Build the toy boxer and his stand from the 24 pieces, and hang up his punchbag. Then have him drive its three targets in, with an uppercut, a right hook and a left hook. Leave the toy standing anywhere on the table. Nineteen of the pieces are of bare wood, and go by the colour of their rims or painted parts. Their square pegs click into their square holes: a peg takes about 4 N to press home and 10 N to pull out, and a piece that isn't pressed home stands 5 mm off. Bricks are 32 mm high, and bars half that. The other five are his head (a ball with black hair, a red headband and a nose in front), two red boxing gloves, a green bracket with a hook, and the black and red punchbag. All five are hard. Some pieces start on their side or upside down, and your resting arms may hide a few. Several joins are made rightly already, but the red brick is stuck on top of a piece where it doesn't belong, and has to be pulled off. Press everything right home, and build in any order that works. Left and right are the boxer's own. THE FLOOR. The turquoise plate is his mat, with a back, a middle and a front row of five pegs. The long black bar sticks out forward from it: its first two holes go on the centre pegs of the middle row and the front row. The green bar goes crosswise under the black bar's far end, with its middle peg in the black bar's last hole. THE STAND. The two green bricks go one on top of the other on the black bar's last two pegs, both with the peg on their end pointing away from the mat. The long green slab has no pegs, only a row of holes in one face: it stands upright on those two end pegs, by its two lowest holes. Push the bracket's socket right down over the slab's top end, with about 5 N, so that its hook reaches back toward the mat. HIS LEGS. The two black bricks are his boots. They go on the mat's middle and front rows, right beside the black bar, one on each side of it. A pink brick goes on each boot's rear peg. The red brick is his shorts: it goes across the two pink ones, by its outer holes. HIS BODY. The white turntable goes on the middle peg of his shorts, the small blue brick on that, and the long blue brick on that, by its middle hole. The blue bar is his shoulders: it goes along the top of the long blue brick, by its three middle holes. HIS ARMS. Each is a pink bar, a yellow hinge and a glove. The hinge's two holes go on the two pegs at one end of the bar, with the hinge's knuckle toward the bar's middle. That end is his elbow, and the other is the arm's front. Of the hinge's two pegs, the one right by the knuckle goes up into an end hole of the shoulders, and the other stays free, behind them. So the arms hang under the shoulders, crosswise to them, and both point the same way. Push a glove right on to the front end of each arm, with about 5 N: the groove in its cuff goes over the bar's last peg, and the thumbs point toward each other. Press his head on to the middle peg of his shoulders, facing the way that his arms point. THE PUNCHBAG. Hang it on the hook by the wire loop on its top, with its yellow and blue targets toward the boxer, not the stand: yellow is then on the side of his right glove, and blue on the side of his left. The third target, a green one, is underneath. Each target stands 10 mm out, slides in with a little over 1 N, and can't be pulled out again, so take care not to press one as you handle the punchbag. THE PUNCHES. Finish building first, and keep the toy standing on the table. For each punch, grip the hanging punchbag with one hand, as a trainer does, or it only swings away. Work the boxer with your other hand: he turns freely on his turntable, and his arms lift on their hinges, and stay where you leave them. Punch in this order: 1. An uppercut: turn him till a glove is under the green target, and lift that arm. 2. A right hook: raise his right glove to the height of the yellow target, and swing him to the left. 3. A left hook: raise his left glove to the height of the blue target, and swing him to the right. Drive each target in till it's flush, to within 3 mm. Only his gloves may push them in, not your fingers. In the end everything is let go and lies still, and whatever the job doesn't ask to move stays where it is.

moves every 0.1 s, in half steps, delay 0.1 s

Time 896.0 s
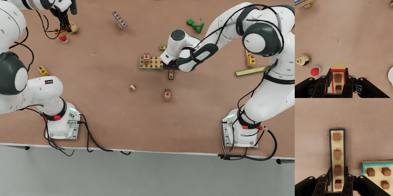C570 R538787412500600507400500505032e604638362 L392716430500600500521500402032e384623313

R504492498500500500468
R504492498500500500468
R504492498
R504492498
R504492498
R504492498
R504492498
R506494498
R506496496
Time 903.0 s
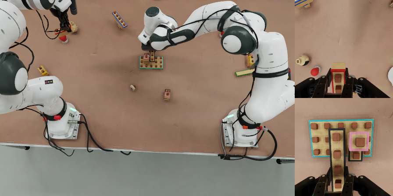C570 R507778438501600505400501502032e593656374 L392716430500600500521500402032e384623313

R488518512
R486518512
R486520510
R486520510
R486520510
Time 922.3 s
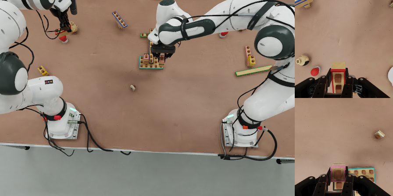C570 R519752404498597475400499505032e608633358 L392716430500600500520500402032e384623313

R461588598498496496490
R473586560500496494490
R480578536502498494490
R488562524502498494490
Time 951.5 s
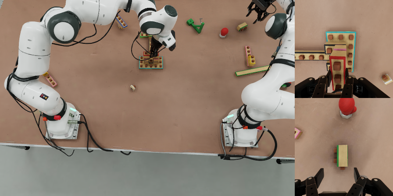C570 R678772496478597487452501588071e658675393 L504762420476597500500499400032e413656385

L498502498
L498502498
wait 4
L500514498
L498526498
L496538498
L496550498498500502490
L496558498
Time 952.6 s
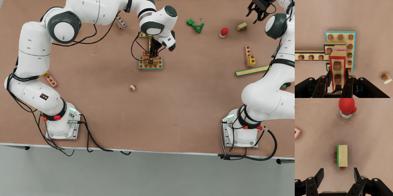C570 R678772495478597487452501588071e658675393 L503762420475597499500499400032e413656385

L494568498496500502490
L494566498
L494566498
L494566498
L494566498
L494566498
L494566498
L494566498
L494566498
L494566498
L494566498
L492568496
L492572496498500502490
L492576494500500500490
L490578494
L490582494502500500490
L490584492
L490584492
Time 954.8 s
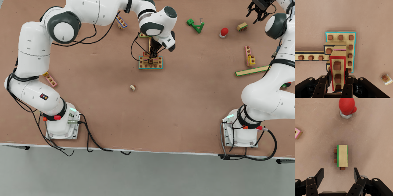C570 R678772495478597487452501588071e658675393 L503763420476597500500500400032e413655384

L488582492
L490582492
L488582492
L488582492
L490582492
L488586492
L488590492
L488592492
L488596492500498500490
L486600492
L486602492
L488594494498500500468
L488588494498500500469e508532520
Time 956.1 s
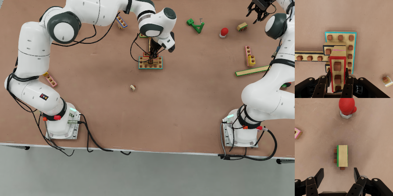C570 R678772495478597487452501588071e658675393 L503764420476597500501500400032e413655384

L490588494498500500469
L490588494
L490588494
L490588494
L490588494
L490588494
L490588494
L490588494
L494538498
L500490500500500500490
L500490500
L500490502
L502490502500500500524
L502490502502500500524
L502490504502500500524
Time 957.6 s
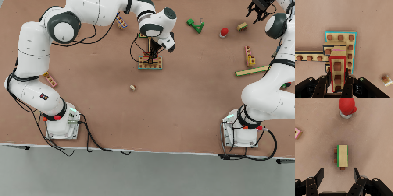C570 R678772495478597487452501588071e658675393 L502764419476597500501500400032e413655384

L506490506502500498515
L510490508
L510490508
L508492506
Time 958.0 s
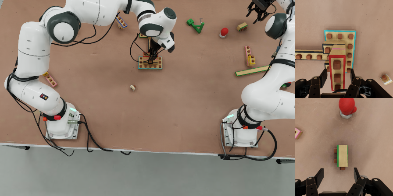C570 R678772495478597487452501588071e658675393 L502764419475597500501500400056e413655384

L508496504
L508500504
L506502502
L506504504
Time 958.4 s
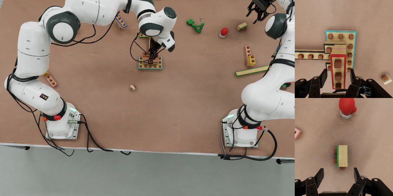C570 R678772495478597487452501588071e658675393 L502763419476597500501500400056e412654384

L506504504
L506504504
L506504502
L504504502
L504504500
L504504502
L502504502
L502504502
L502504502
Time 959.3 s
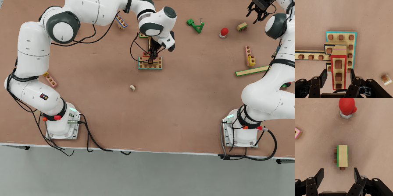C570 R678772495478597487452501588071e658675393 L503763419476597500501500400056e412654384

hold
hold
hold
hold
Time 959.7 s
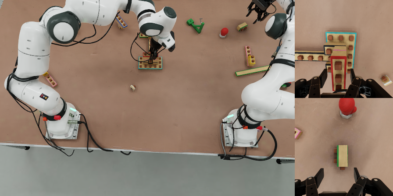C570 R678772495478597487452501588071e658675393 L503763419476597500501500400056e413655384

hold
R494508498
R488518496502500502500
R484536494
R480552492
R478562492
R478566494
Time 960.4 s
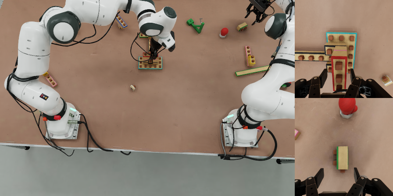C570 R676776495478597487452501588071e658676393 L503763420476597500501500400056e413655384

R482560496
R484552496
R488540498504502502493
R490528500504502502493
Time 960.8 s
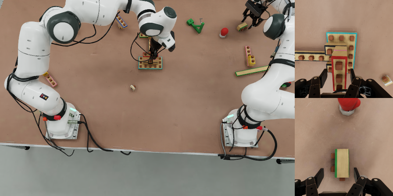C570 R674784493478597486452502587071e657677394 L503763420476597500501500400056e413655384

R492518502504502502493
R492512502
R492508504
R494508504
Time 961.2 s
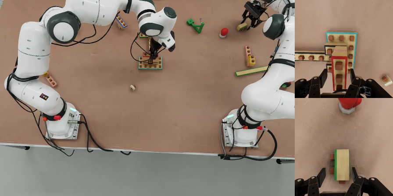C570 R674786493478597486452501588064e657677394 L503763420476597500501500400056e413655384

R494508502
R494508502
R492506502
R492504500
R492500500502500504460
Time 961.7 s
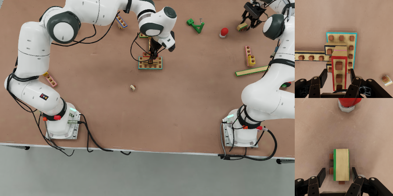C570 R674787493478597487452501588064e657677394 L503763420476597500501500400056e413655384

R496496500500500502460
R498494500500500502460
R500494498500500502460
R500494498500498502460
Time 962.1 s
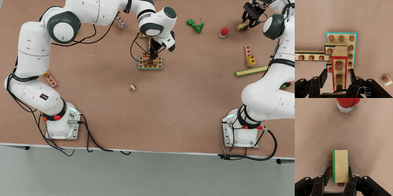C570 R673788494477597488452500588044e657677394 L503763420476597500501500400056e413655384

R502494498500498500460
R502494498500498500460
R502494498
R502496498
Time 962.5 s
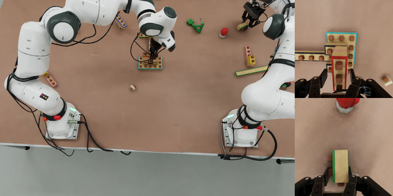C570 R673787494477597488453500588044e657677394 L503763420476597500501500400056e413655384

R500498496
R500500496
R500502496
R500500496
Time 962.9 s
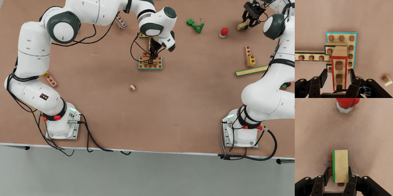C570 R673787494477597488452499588044e657677394 L503763420476597500501500400056e413655384

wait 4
R500494498 L500494500
R500488498 L502488500
R500464498 L508468500
R498442498 L512450502
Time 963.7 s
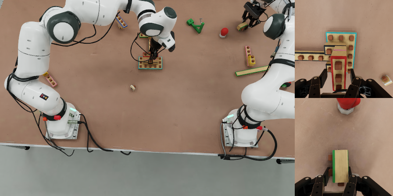C570 R673786494477597488452500588044e657677394 L503763420476597500501500400056e413655384

R466412474496504502490 L532408498508504494500
R434392453490508502490 L550374495514508488500
R393396423484512504490 L578360481528520478500
R365406401480516504490 L596358471542528470500
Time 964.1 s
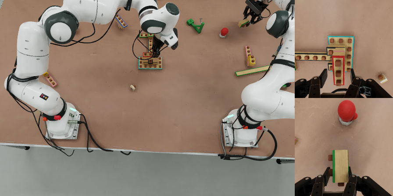C570 R668774491476596486452501588044e656668391 L508753418480598504499503400056e412652381

R351426388474520504490 L606378463554534465500
R347442382472522504490 L602400455560536463500
R349452382468524504490 L596418451564536465500
R351456386468526504490 L592428453564536467500
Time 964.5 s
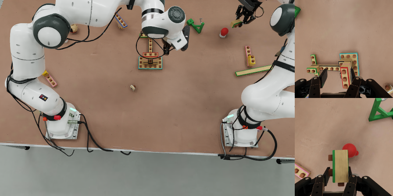C570 R646762476471592475457510590044e649652384 L526734413500595531486530406056e411643372

R355456387466526504490 L598432459564534469500
R355456391466528504490 L606432465564532471500
R357454395466528502490 L612448485556528475500
R355454397466526500490 L618466501548522480500
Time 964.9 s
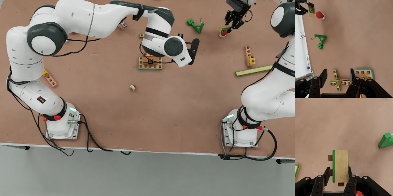C570 R622755458464585462465526590044e642643377 L542725405522578558478562425056e413639363

R355452399466524500490 L592494527530514488500
R355452401466524500490 L576518547516508492500
R355452401468522498490 L555530553504504496500
R357452403470522498490 L543530550
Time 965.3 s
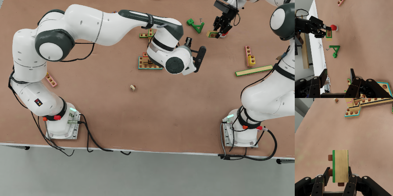C570 R599748442458576450473542587044e637638372 L553723406531565569477576439056e419642361

R359454405472520496490 L534520536
R361454407476518496490 L530508524
R385460427482514496490 L526498514
R409466445488512496490 L522494510
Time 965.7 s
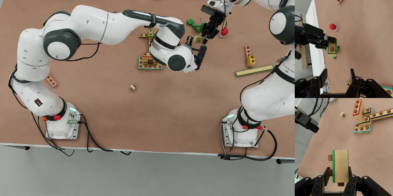C570 R577742426455568442477554581044e632633366 L555727410531565569477576439056e422646364

R442476469494512496490 L520494508
R462482486496512496490 L520494508
R476490500498512498490 L518496508
R482494508500510498490 L514500506
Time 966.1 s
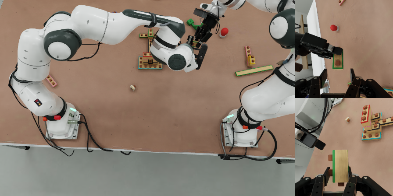C570 R568738417455566439479558579044e629631362 L557726411532565569478576439056e422646364

R486496514500510498490 L508502504
R486496516502510498490 L504502502
R488496518502510498490
R488496518502510498490
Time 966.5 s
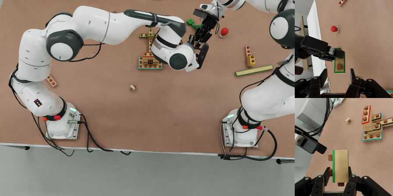C570 R567738416455565439479559578044e629630361 L558727412533565569477576439056e423647364

R488496518502508496490
R488496520502508496490 L496498498
R490498518502506498490 L496500498
R492498514 L496500498
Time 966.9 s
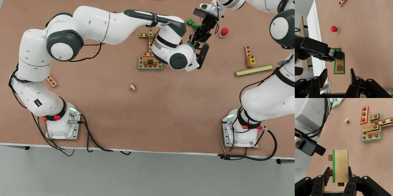C570 R567738417454565440481559579044e629630361 L558726412533565569477576439056e423647364

R496498510 L496500498
R500498508 L496500498
R502500506 L496500498
R502500504 L496500498
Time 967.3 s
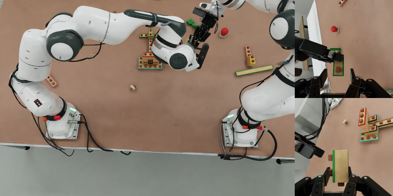C570 R566737418453566442483558580044e628630361 L558726412533565569477576439056e423647364

L496500498
L496500498
L496500498
L496500498
L496500498
L496500498
L496500498
L496500498
L496500498
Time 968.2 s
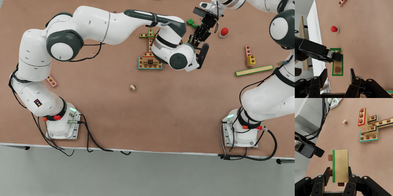C570 R566737419453566442483558580044e628630361 L558727412533565569477576439056e423647364

hold
L498498500
L498496500
hold
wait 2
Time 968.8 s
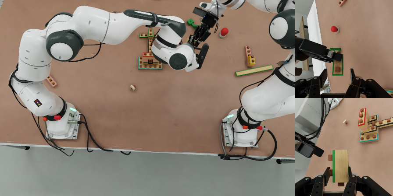C570 R566737419453566441483558579044e628630361 L558726412533565569477576439056e423647364

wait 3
L498502512498496502500
L500504522498494502500
L502510532498494504500
L508516538498494504500
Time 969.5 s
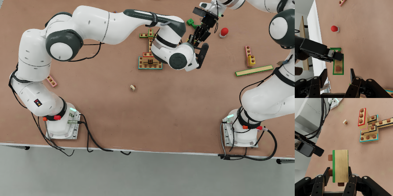C570 R566737419453566441483558579044e628631362 L558726412533565569477576439056e423647364

L514524542498494504500
L522530542498496504500
L528538540
L532542538
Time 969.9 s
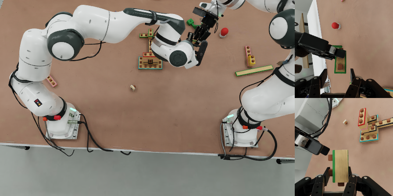C570 R566737419453566441483558579044e628631362 L557728417531565570478576439056e423648365

L534540536
L536536534
L536528528
L536522524
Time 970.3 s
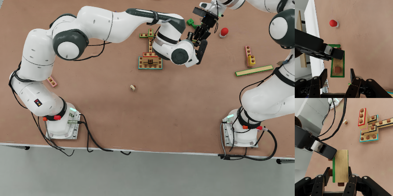C570 R566737419453566441482558579044e628631362 L558733421529566569478575437056e425652367

L534514518
L532508514
L530506512
L528506510
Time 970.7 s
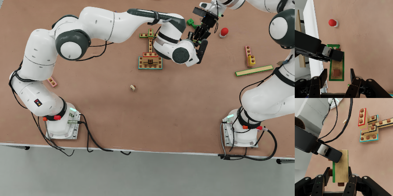C570 R566737419453566441482558579044e628631362 L559734423529567569478574437056e427654368

L526504510
L520500510
L512496510
L504494508
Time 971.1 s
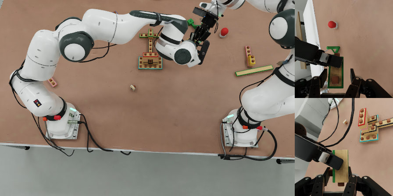C570 R566737419453566441482558579044e628631362 L561736423529566569477575438056e429656368

L500492504500500498460
L496494500500500498460
L496496498500500500460
L494498498500500500464
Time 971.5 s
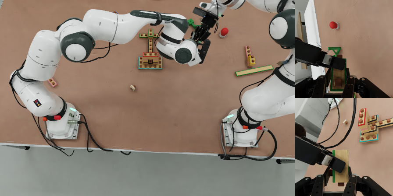C570 R566737419453566441482558579044e628631362 L563735424530566569477575438034e429657368

L494498498500500500469
L494498498500500500469
L494498498500500500469
L494498498
L494498498
L494498498
L494498498
L494498498
L494498498
L494498498
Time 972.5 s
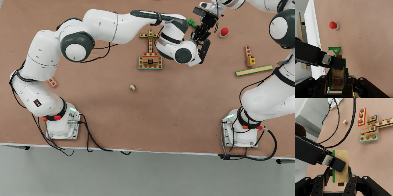C570 R566737419453566441482558579044e628631362 L562735424530566569477575438032e429657368

L496498498
L496498500
hold
hold
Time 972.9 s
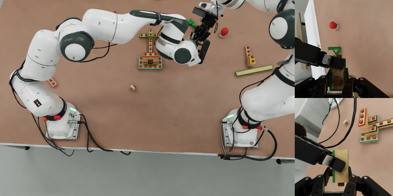C570 R565737419453566441482558579044e628631362 L562735424530566569477575439032e429657368

R504502500
R504502500
R504502502
R504502502
R504502502
R504502502
R504502502
R504502502
R504502502500502498524
R504502502500502498524
R504502502500502498524
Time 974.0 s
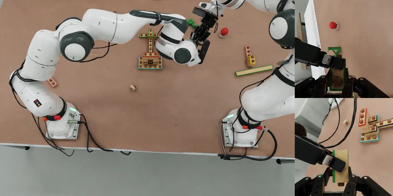C570 R565737419453566441482558579046e628631362 L562735424530566569477575438032e429657368

R502502502500502498519
R496498500502500500505 L502504496
R490496500 L506508492
R490496500 L506510492
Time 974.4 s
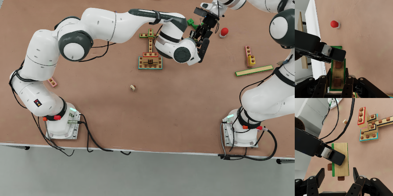C570 R567738419453566441483559579068e629631362 L561734425530565570478576439032e428656368

R490496500 L506508494
R492498500 L506506498
R494498500 L506504500
R496500502 L506504500
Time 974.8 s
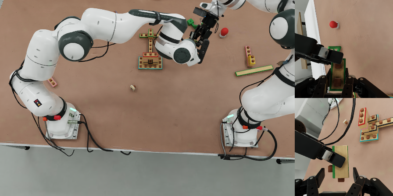C570 R566737419453566441483558579068e629630361 L561734424530566569477575439032e428656368

L508504500
L506504500
L506502502
L506500502
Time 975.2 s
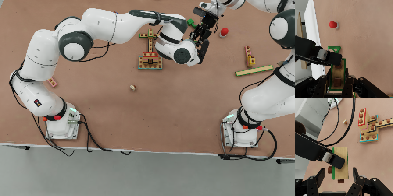C570 R566737419453566442482558580068e628630361 L561735423530566569477575438032e428656368

L506498504
L506498504
L506498504
L504500502
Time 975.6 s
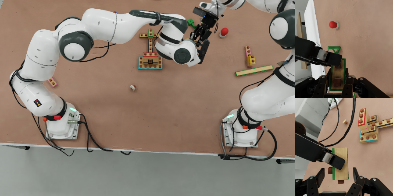C570 R566737419453566442482558580068e628630361 L561735423530566569477575438032e428656368

hold
hold
hold
hold
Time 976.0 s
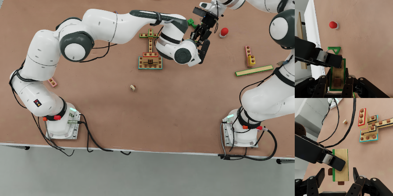C570 R566737419453566442483558580068e629630361 L562735424530566569478575438032e429657368

hold
R504498504
R506494508
R516478520
R526464532
R561442551500500498492 L486502510498498498490
R593426563502498496492 L472504520496494494490
R629444575508496492492 L440512543488480484490
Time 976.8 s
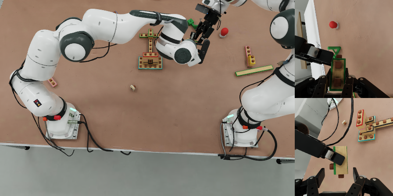C570 R570734423453567443483557580064e630630361 L562735424530566569478575438032e428657369

R649470580514494490500 L411518559480468476490
R659502578520492488500 L377524575468450462490
R661524574524490488500 L351526582460436452490
R661540564526488486500 L341528576455424446490
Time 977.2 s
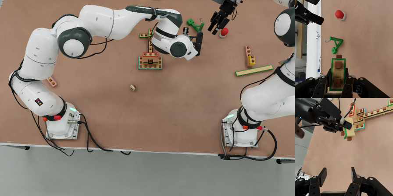C570 R593729435457574449487551585059e634630362 L553738435526567569500572430032e424655372

R661550560528488486500 L341526568453418444490
R664552544528486484500 L349524556455414446490
R668554530528486484500 L356524549457410446490
R670552508528486482500 L360526547461408446490
